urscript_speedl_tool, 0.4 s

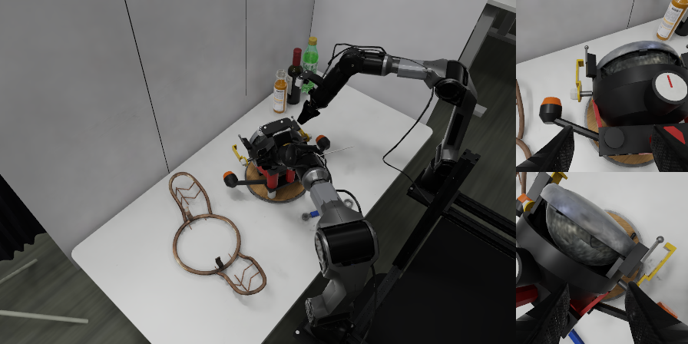R 142 827 861, -51 85 -8, 40 32 86, 46. L 44 807 702, -25 70 66, 92 -5 40, 62. Camera 1054, 0 79 62, 100 0 0

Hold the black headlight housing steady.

speedl(in_tool([0.000, 0.000, 0.000, 0.00, 0.00, 0.00]), a=5) # right
rq_move(138) # right
speedl(in_tool([0.015, 0.073, 0.012, -0.01, 0.09, 0.09]), a=5) # left
rq_move(76) # left
